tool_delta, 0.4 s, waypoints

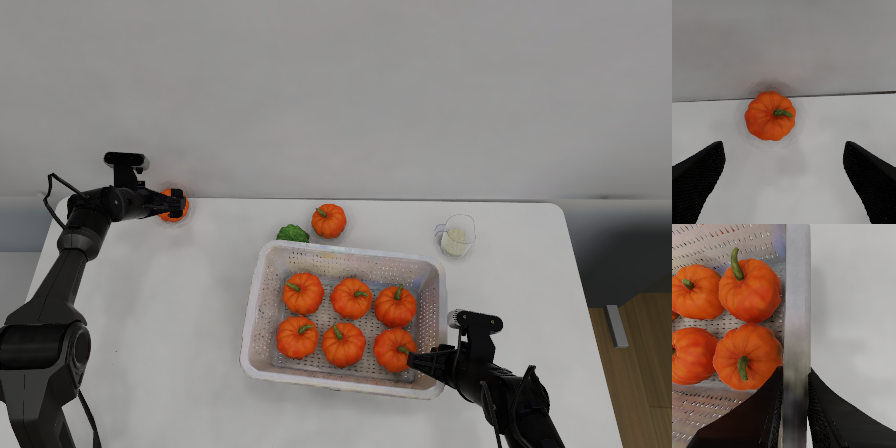R 184 824 226, -21 84 50, 95 29 -10, 14. L -345 865 547, 10 81 57, 99 -7 -8, 99. Camera 1002, 1 87 50, 100 -2 0

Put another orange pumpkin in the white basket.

R500500500500500500486 L480474623505504496501
